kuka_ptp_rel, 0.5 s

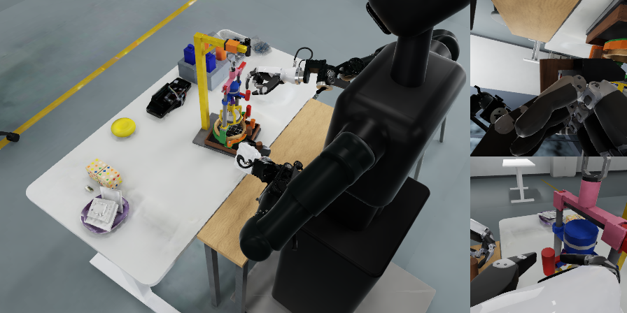R joints 37 -20 31 98 -75 -30 -29, 445 -16 258, 24 95 -21, 97 -24 1, 26, tips -15 120 192, -16 174 200, -26 128 150, -48 134 143, -69 139 137. L joints -21 40 -21 -118 75 35 34, 317 87 164, 19 -95 -24, 95 24 -20, 19, tips 57 136 191, 60 178 200, 60 135 146, 80 139 136, 101 145 128. Camera -145 775 1143, 40 -48 -78, -77 -64 0

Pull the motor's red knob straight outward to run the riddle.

R: PTP_REL {A1 -0.75, A2 2.83, A3 1.87, A4 -1.64, A5 -2.60, A6 1.63, A7 -0.93}
R: GRIP(30.5)
L: GRIP(0.0)
